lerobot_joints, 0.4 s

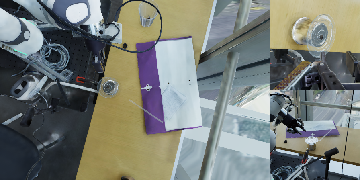R joints -5 -4 13 -156 -72 134 -131, 412 -69 162, 24 -66 -71, 24 -67 70, 36. Camera 569 -139 867, -1 4 -100, 97 25 0
{"j1.pos": -5.0, "j2.pos": -4.0, "j3.pos": 13.1, "j4.pos": -155.7, "j5.pos": -72.0, "j6.pos": 133.7, "j7.pos": -130.5, "grip.pos": 40}

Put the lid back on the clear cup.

{"j1.pos": 5.1, "j2.pos": 19.8, "j3.pos": 19.6, "j4.pos": -148.3, "j5.pos": -82.7, "j6.pos": 103.6, "j7.pos": -103.4, "grip.pos": 40}
